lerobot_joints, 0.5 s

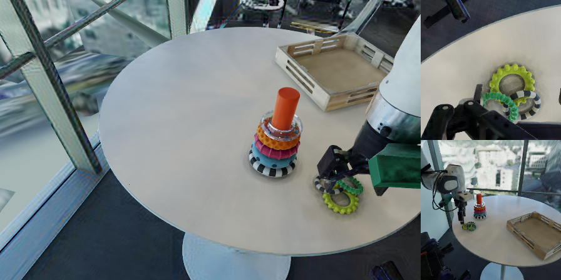R joints 14 10 3 -150 1 161 50, 415 128 58, 0 2 -100, 54 84 1, 88. Camera 285 501 500, 61 -34 -72, -49 -87 0
{"j1.pos": 13.5, "j2.pos": 9.9, "j3.pos": 3.4, "j4.pos": -150.5, "j5.pos": 1.3, "j6.pos": 161.1, "j7.pos": 49.5, "grip.pos": 100}

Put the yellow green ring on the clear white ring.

{"j1.pos": 14.5, "j2.pos": 17.2, "j3.pos": 1.7, "j4.pos": -148.7, "j5.pos": -0.3, "j6.pos": 167.1, "j7.pos": 51.9, "grip.pos": 100}
